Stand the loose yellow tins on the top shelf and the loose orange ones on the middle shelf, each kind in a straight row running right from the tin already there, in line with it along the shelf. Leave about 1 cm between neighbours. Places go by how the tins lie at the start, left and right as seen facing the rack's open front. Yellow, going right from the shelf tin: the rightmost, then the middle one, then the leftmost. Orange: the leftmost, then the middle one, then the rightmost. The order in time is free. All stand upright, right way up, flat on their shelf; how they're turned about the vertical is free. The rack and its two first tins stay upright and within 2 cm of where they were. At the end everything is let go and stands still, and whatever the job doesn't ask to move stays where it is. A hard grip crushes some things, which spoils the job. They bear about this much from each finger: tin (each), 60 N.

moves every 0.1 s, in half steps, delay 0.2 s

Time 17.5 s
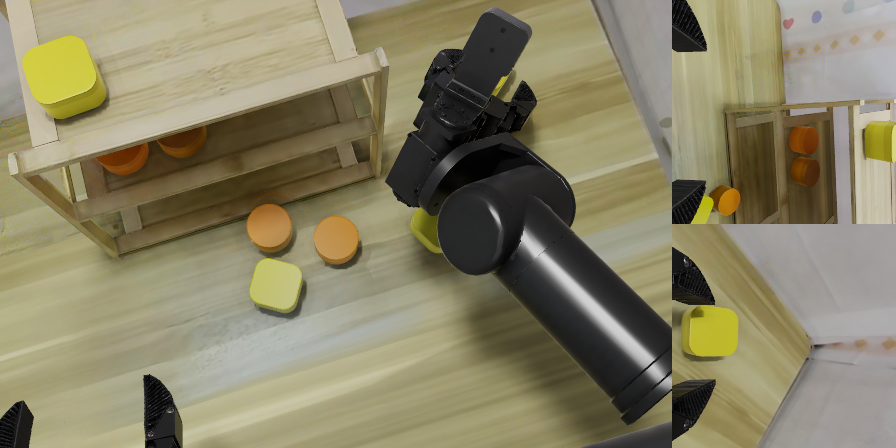C578 R542734351538570561585499447068e569661248 L440697261483558580598500521105e472627134

R498498506
hold
hold
hold
hold
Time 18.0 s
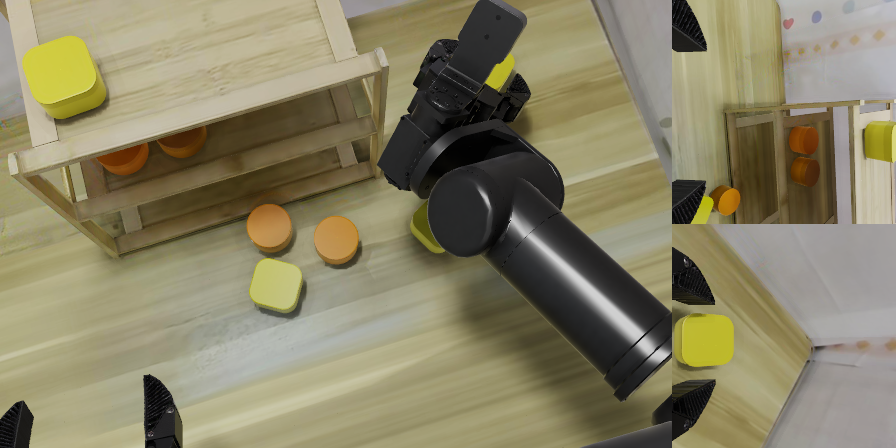C578 R541735353539570559584500445068e568660253 L440697261483558580598500521105e472627134

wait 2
R501510503
R502522507
R502536511
R505542515e492490538
R508538512e497490540
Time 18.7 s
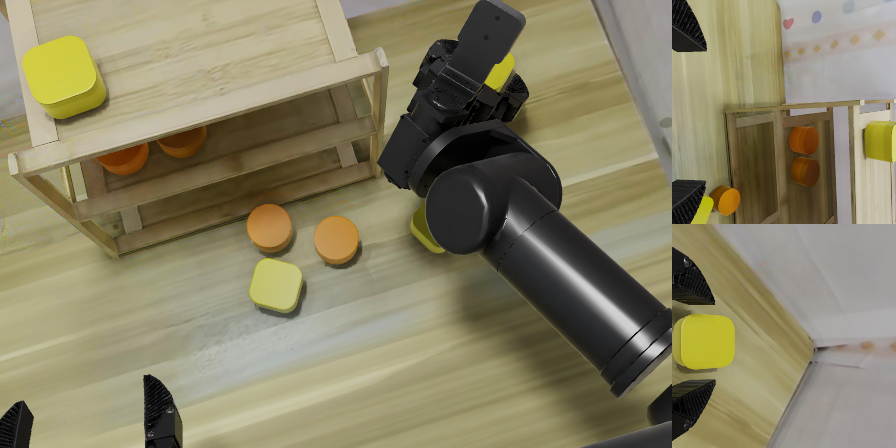C578 R541738354539571559584500445068e567660254 L440697261483558580598500521105e472627134

R509528514
R502516507501498498460
R500506500501500498460
R496500500500500500460
R496500500500500500460
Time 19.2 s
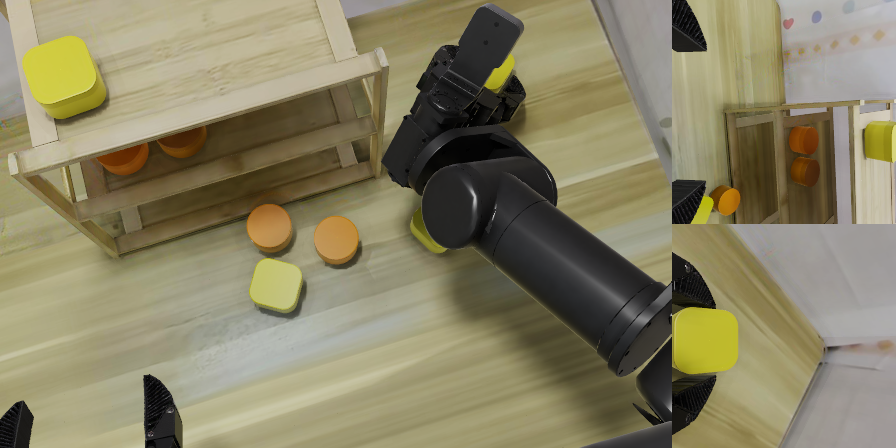C578 R543745356539570559583500445057e565658260 L440697261483558580598500521105e472627134

R497500501500500500460
R498500499500500500460
R503484499
R507470498
R516448498e562500501
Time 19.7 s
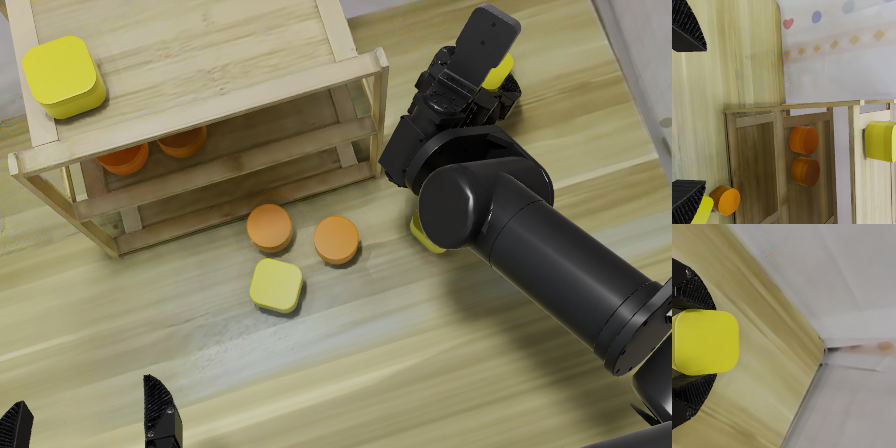C578 R542744356539570559583500445054e565658260 L440697261483558580598500521105e472627134

R520434493e574498503
R519402496
R518388492
R519378490502494501490
R518372486502492501490
